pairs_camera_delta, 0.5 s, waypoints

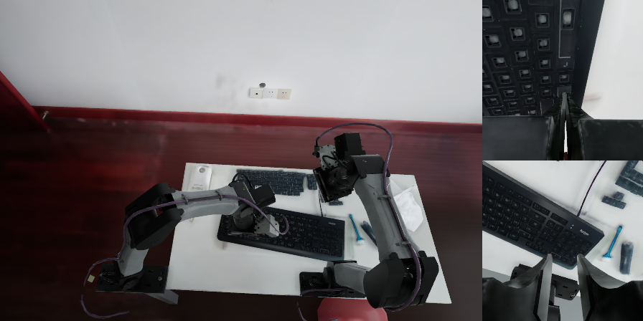R 262 109 888, -15 25 96, 93 -28 22, 28. L -18 242 972, 10 63 77, -13 78 -62, 0. Camera 988, 2 -51 -86

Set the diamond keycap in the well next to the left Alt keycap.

R: position x=-53 y=-3 z=+36 rotation rx=-5.3 ry=+7.3 rz=+16.7 grip=+2 | L: position x=-39 y=-56 z=-56 rotation rx=+4.2 ry=-7.1 rz=-17.0
